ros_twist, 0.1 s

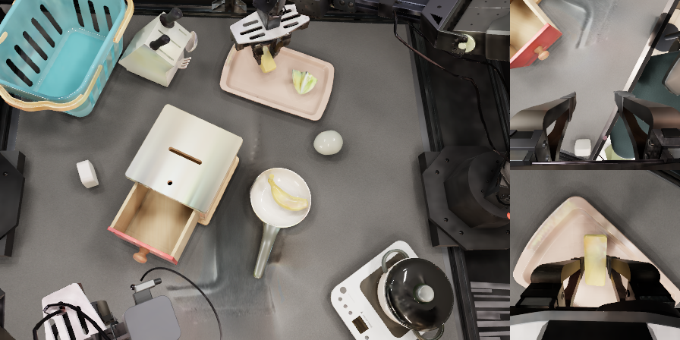R 304 -72 25, 0 0 -100, 38 -92 0, 24. L -222 161 190, 8 -17 -98, -92 -40 0, 42. Camera -183 40 781, 30 -10 -95, -4 -99 10

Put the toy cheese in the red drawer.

right_twist: {linear: {x: -0.003, y: 0.003, z: 0.033}, angular: {x: 0.00, y: 0.00, z: 0.00}}
right_gripper: {position: 0.016}
left_twist: {linear: {x: 0.000, y: 0.000, z: 0.000}, angular: {x: 0.00, y: 0.00, z: 0.00}}
left_gripper: {position: 0.042}
